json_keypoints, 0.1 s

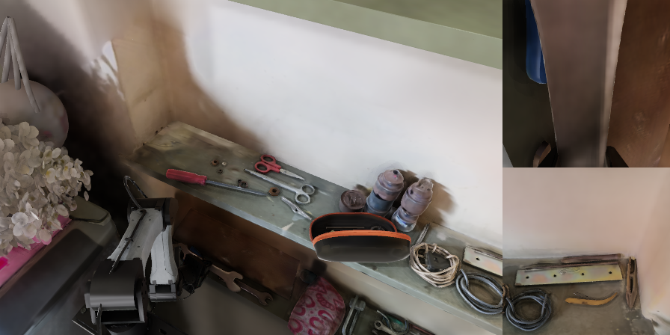R 276 -352 761, 84 1 -54, 0 -100 -2, 98. L 330 404 52, 77 -17 -62, 62 -4 78, 23. Camera -118 8 1149, 60 32 -74, 48 -88 1
{"right": {"points": [174.7, -354.3, 825.8, 275.6, -293.4, 762.5, 276.1, -411.5, 760.1]}, "left": {"points": [237.9, 424.9, 126.6, 343.1, 403.6, 68.9, 316.5, 405.3, 35.5]}}

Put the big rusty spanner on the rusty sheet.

{"right": {"points": [174.6, -354.2, 825.8, 275.5, -293.3, 762.5, 276.1, -411.4, 760.1]}, "left": {"points": [238.7, 424.8, 129.1, 338.9, 403.6, 65.9, 327.0, 404.5, 49.9]}}
